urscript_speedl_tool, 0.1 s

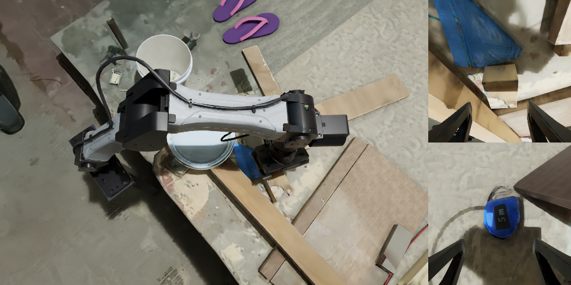R 602 672 -236, 48 79 -38, -61 0 -79, 81. L 158 662 120, 6 97 -24, 94 2 34, 65. Camera 744, 1 96 27, 100 -1 0

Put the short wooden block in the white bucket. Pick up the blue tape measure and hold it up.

speedl(in_tool([-0.006, 0.005, 0.046, 0.00, 0.00, 0.00]), a=5) # right
rq_move(42) # right
speedl(in_tool([0.003, 0.002, 0.037, -0.02, -0.01, 0.03]), a=5) # left
rq_move(83) # left
